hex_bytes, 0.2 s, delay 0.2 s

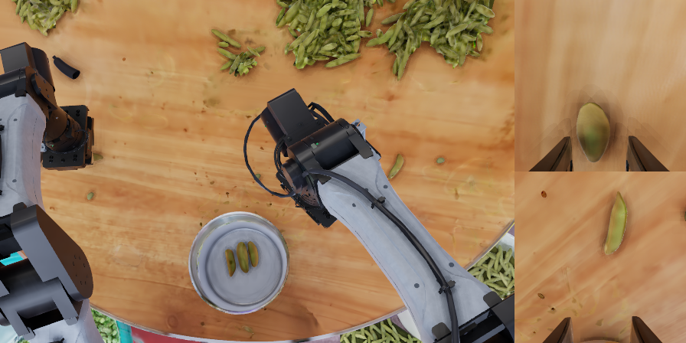R 41 751 166, 0 100 4, 68 3 -74, 32. L -348 813 263, 0 100 0, -4 0 100, 32. Camera 836, -6 96 27, 100 6 0

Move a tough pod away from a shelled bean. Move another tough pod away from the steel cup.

8437FE8427F57F1873AC08027FD812800800800AB6
